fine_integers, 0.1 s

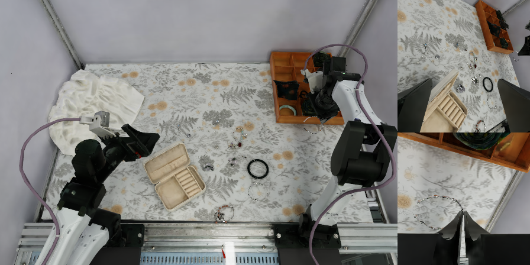R 371 -395 128, 30 -12 -95, 25 -95 20, 3. L 235 188 243, 87 -44 -20, -23 -73 64, 92. Camera -180 10 971, 51 2 -86, 1 -100 -2
37098,-39454,12798,29136,4254,4167,310,23464,18806,24347,19890,2420,13606,9220

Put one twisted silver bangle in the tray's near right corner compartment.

40005,-42523,12989,28631,5994,4492,0,23476,18826,24363,19885,2419,13622,9220
